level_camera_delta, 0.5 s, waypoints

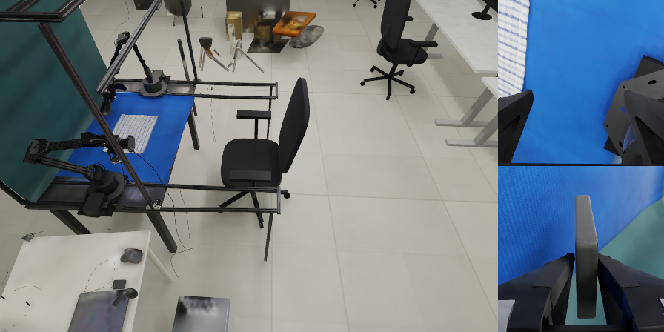R -1011 1246 1560, 0 49 -87, -1 -87 -49, 14. L -700 1136 990, -2 92 39, 16 38 -91, 66. Camera 1326, 0 78 62, 100 0 0

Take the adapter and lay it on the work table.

R489526515502503501486 L513492432472514492501
